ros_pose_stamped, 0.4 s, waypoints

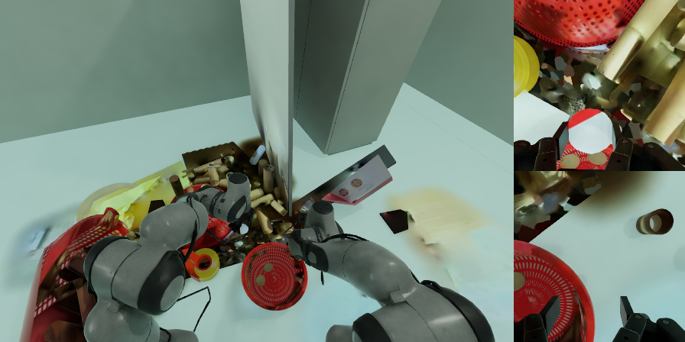R 381 -215 163, 0 -2 -100, -11 -99 2, 69. L 488 85 190, -1 0 -100, 72 -70 -1, 51. Camera -78 8 1180, 69 1 -73, 0 -100 -1
right_pose: {position: {x: 0.3814, y: -0.2146, z: 0.1628}, orientation: {x: 0.998, y: -0.057, z: -0.001, w: 0.011}}
right_gripper: {position: 0.0689}
left_pose: {position: {x: 0.4880, y: 0.0846, z: 0.1903}, orientation: {x: -0.921, y: -0.390, z: 0.003, w: 0.002}}
left_gripper: {position: 0.0510}

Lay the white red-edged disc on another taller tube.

right_pose: {position: {x: 0.3755, y: -0.0862, z: 0.1174}, orientation: {x: 0.993, y: 0.121, z: 0.000, w: 0.000}}
right_gripper: {position: 0.0687}
left_pose: {position: {x: 0.6083, y: 0.1935, z: 0.2568}, orientation: {x: -0.923, y: -0.384, z: -0.001, w: -0.001}}
left_gripper: {position: 0.0110}
